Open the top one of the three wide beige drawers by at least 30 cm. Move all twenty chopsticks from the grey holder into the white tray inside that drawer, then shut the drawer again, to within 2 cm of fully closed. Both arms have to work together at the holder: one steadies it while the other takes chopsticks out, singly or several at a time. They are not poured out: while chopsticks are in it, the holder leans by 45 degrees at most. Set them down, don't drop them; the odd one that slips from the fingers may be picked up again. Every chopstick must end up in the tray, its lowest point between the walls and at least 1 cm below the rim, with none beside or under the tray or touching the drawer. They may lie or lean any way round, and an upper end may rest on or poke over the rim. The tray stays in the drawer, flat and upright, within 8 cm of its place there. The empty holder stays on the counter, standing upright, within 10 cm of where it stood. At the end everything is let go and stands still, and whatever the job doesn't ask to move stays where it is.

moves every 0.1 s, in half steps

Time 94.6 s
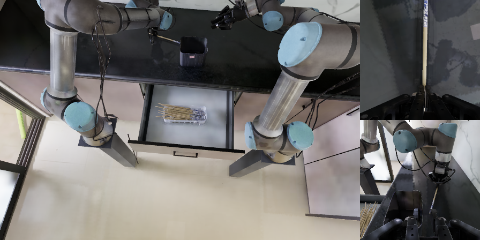C569 R547712459418557504505500600026 L470761488499600499463499407004

L500442502
L500442502
L500442502
L500442502
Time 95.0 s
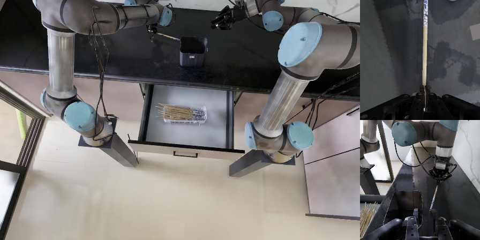C569 R547712459418557504505500600026 L470755488499600499463499407004

L500442502
L500454502
L500464502
L500476502
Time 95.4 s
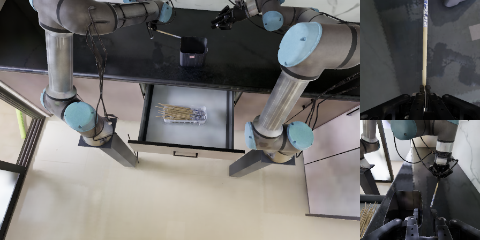C569 R547712459418557504505500600026 L470750488499600499463499407004

L500484502
L500488502
L500490502
L500492502
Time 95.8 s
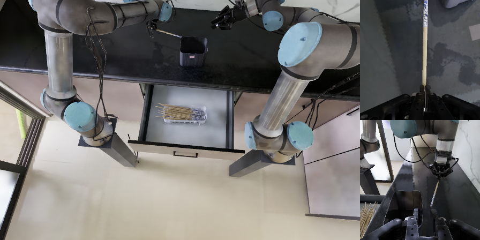C569 R547712459418557504505500600026 L470749488500600499463499407004

L500494502
hold
hold
hold
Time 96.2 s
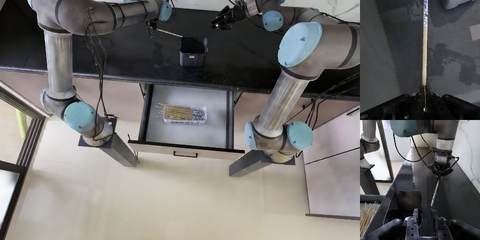C569 R547712459418557504505500600026 L470748488500600500463500407004

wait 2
L512484496505498495496
L541436489516490486496
L583366469530480470496
L623286439544470450496
L607310443538474455496
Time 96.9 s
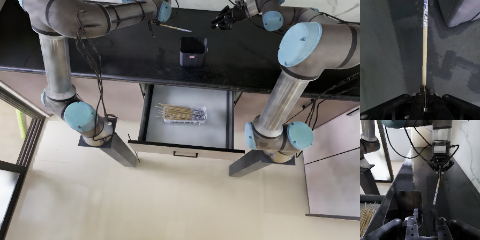C569 R547712459418557504505500600026 L478735486510599511470513406004

L622260413542468438496
L590318430530476450496
L595272397532472433496
L570326416523480448496
